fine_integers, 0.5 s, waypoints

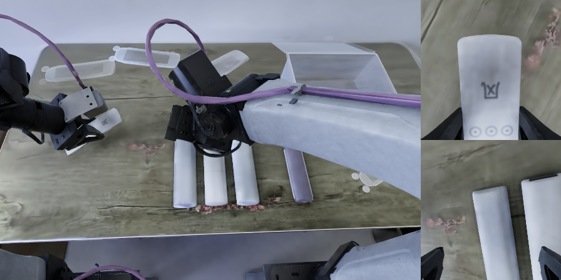R 295 11 88, 33 27 -90, -15 -93 -34, 79. L 334 240 63, 29 -45 -84, -89 -45 -6, 42. Camera 34 0 557, 47 -5 -88, -4 -100 3
29531,1123,8812,-27760,2864,-4465,7947,33431,24035,6341,23781,-14899,7392,4202

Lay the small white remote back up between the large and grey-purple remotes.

28285,123,11747,-25315,3999,-1705,8004,32785,18656,10782,21304,-15907,12166,2858
